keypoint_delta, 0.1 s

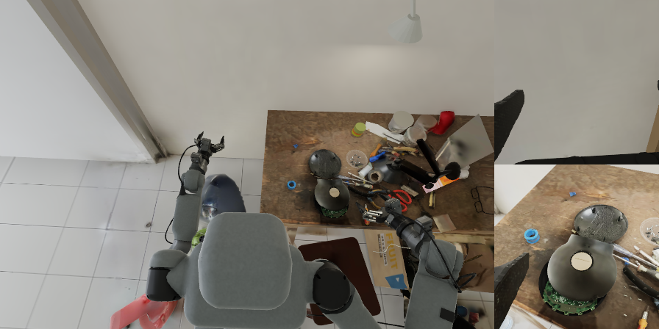R 448 948 309, -30 57 76, 93 1 36, 100. L -176 1094 695, 21 26 94, 98 1 -22, 100. Camera 1233, -1 90 43, 100 1 0

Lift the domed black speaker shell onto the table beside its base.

R502502501497502495495500501 L506498496503504496503508498
